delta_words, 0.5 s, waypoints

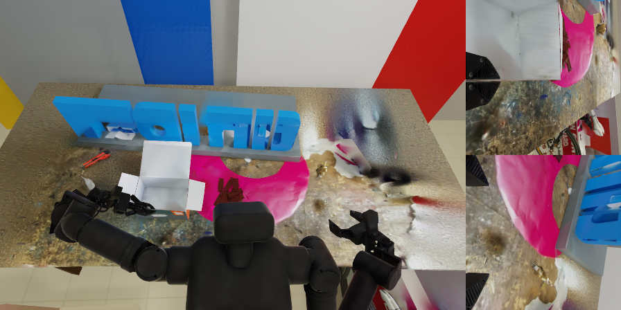R 473 1098 421, -31 59 75, 93 1 38, 103. L -342 1156 458, 85 53 -4, -5 1 -100, 2. Camera 1258, 2 83 55, 100 -2 0

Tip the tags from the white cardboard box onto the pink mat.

L left 3 down 4 near 1 tipaway 0 close 2
